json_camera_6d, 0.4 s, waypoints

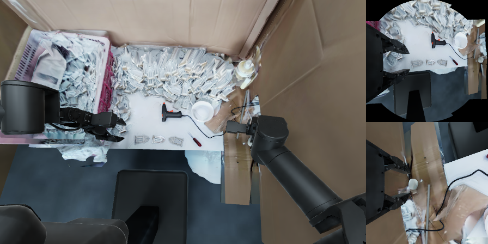R 341 83 741, 28 32 91, 24 -94 25, 68. L -268 41 681, 36 25 90, -5 97 -25, 56. Camera 802, 0 -26 -97
{"right": {"position": [0.341, 0.083, 0.741], "rotation": [-0.929, -0.146, 0.339, 0.239, -0.937, 0.253], "gripper": 0.068}, "left": {"position": [-0.268, 0.041, 0.681], "rotation": [0.930, -0.052, -0.364, -0.045, 0.966, -0.254], "gripper": 0.056}}

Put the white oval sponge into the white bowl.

{"right": {"position": [0.354, 0.099, 0.787], "rotation": [-0.931, -0.130, 0.343, 0.225, -0.941, 0.255], "gripper": 0.069}, "left": {"position": [-0.268, 0.041, 0.681], "rotation": [0.930, -0.052, -0.364, -0.045, 0.966, -0.254], "gripper": 0.057}}
